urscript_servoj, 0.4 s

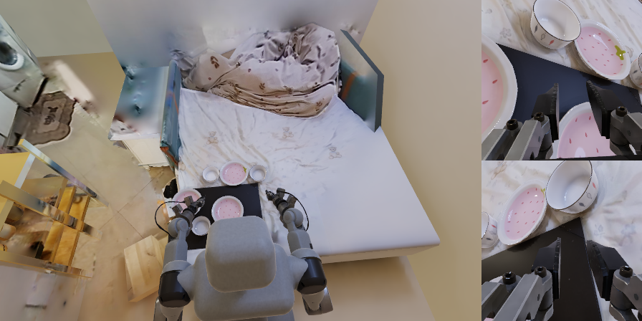R joints -76 75 31 111 56 -41 16, 498 -194 163, 75 26 -61, -11 -86 -50, 26. L joints 75 -72 -32 -106 -57 40 -7, 503 203 152, 74 -34 -58, 6 -83 56, 25. Camera -83 -5 1455, 54 -3 -84, -9 -100 -2
servoj([-1.3290, 1.3146, 0.5495, 1.9292, 0.9707, -0.7098, 0.2811]) # right
rq_move(189) # right
servoj([1.3036, -1.2584, -0.5545, -1.8429, -0.9928, 0.6953, -0.1301]) # left
rq_move(190) # left

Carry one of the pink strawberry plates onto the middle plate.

servoj([-1.1695, 1.3620, 0.4536, 1.7383, 1.1338, -0.6227, 0.4061]) # right
rq_move(192) # right
servoj([1.1426, -1.3050, -0.4654, -1.6331, -1.1417, 0.6330, -0.2014]) # left
rq_move(192) # left
